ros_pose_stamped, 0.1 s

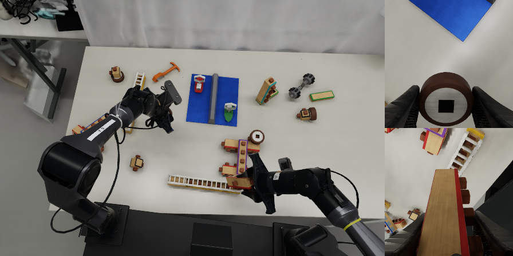R 136 -113 180, 9 52 -85, -87 -38 -32, 43. L 358 159 130, 32 -18 -93, -79 -59 -16, 51. Camera -38 35 950, 39 3 -92, 11 -99 2
right_pose: {position: {x: 0.1357, y: -0.1125, z: 0.1795}, orientation: {x: -0.823, y: 0.496, z: 0.103, w: 0.256}}
right_gripper: {position: 0.0426}
left_pose: {position: {x: 0.3582, y: 0.1585, z: 0.1301}, orientation: {x: 0.872, y: -0.451, z: 0.188, w: 0.004}}
left_gripper: {position: 0.0509}

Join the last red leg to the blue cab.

right_pose: {position: {x: 0.1359, y: -0.1125, z: 0.1795}, orientation: {x: -0.823, y: 0.496, z: 0.103, w: 0.256}}
right_gripper: {position: 0.0000}
left_pose: {position: {x: 0.3588, y: 0.1857, z: 0.0990}, orientation: {x: 0.872, y: -0.475, z: 0.118, w: -0.009}}
left_gripper: {position: 0.0104}
